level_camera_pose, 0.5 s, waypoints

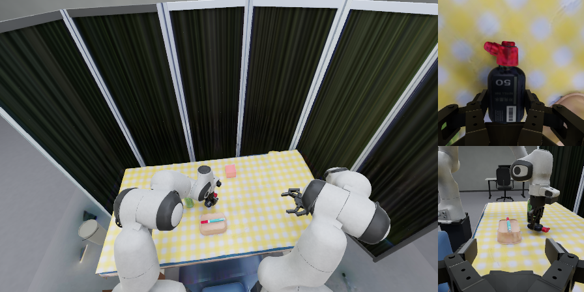R 324 917 456, -98 17 -4, -4 1 100, 85. L -92 1092 562, 2 100 -3, 81 -3 -59, 46. Camera 1138, -2 72 70, 100 3 0
R581729364402517496496501600085 L477773390502600497581497441046

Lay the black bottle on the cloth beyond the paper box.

L477777393500600499580500440035
